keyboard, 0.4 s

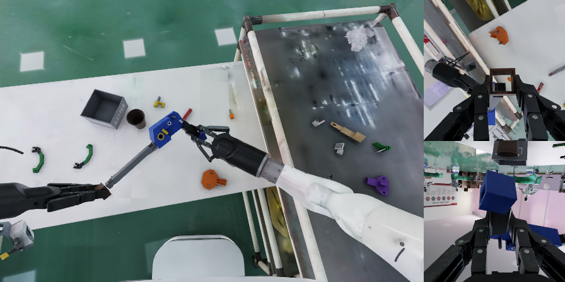R -32 608 237, -83 25 50, -50 7 -86, 23. L -261 567 47, 80 57 16, -58 70 41, 31. Camera 809, 5 95 32, 100 -5 0

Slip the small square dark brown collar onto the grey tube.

R> x23 L> d7 r1 w8 x31
